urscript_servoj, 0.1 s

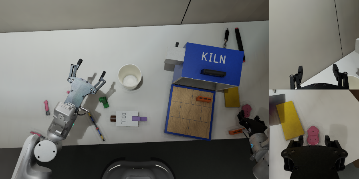R joints 28 57 -47 -88 94 18 -44, 504 -418 49, 60 -23 -76, -35 -94 0, 51. L joints -23 22 22 -81 -17 -3 -10, 624 150 254, 90 -43 5, -41 -89 -20, 70. Camera 444 10 866, 19 1 -98, 1 -100 -1
servoj([0.4830, 1.0033, -0.8150, -1.5376, 1.6478, 0.3162, -0.7727]) # right
rq_move(70) # right
servoj([-0.4012, 0.3880, 0.3812, -1.4090, -0.2940, -0.0525, -0.1685]) # left
rq_move(0) # left

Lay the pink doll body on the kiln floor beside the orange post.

servoj([0.5268, 0.9045, -0.8298, -1.4049, 1.6213, 0.3046, -0.7685]) # right
rq_move(74) # right
